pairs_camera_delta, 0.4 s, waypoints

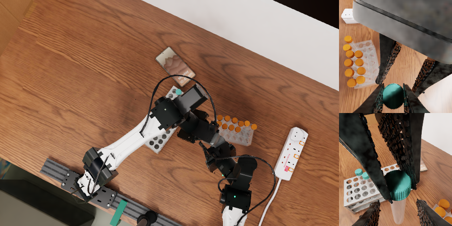R 124 90 1242, -52 -69 50, 83 -54 11, 37. L 119 76 1204, 60 47 65, -48 86 -18, 20. Camera 1470, 0 -18 -98

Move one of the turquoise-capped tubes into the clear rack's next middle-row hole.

R: position x=-1 y=+0 z=+0 grip=-11 | L: position x=+0 y=+0 z=+0 grip=-5
